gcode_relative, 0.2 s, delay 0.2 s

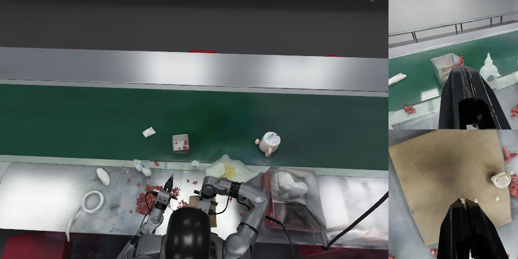R 174 -33 44, -33 13 -94, 22 97 5, 3. L 265 112 133, 96 -28 10, -26 -96 -14, 1. Camera 17 -5 1030, 49 3 -87, 6 -100 0

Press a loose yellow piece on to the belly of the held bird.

T1 G91 G1 X23.1 Y17.1 Z20.4 A3.9 B3.7 C-10.7 S0.0
T2 G91 G1 X0.0 Y0.0 Z0.0 A0.0 B0.0 C0.0 S0.0
